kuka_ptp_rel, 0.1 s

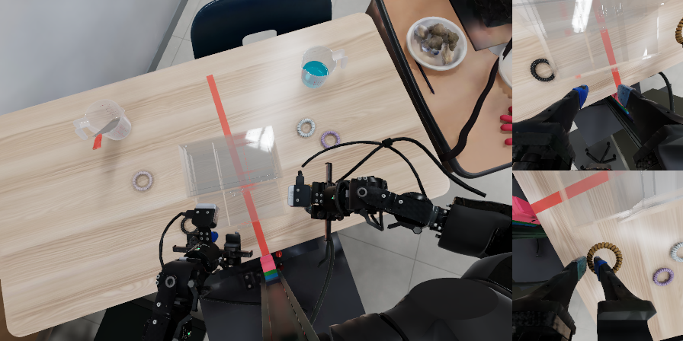R joints 15 60 -61 104 34 20 -38, 180 -137 85, 12 34 -93, 94 -35 -1, 10. L joints 20 -27 23 118 -29 11 64, 163 66 107, 25 -35 -90, -33 -91 26, 44. Camera 152 -1 768, 20 -6 -98, -29 -96 0

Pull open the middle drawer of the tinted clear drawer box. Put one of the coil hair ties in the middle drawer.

R: PTP_REL {A1 0.51, A2 -1.40, A3 -0.03, A4 0.66, A5 0.75, A6 -0.98, A7 -2.44}
R: GRIP(0.0)
L: PTP_REL {A1 -0.92, A2 -2.61, A3 -0.88, A4 0.22, A5 -2.07, A6 -3.41, A7 0.81}
L: GRIP(44.0)
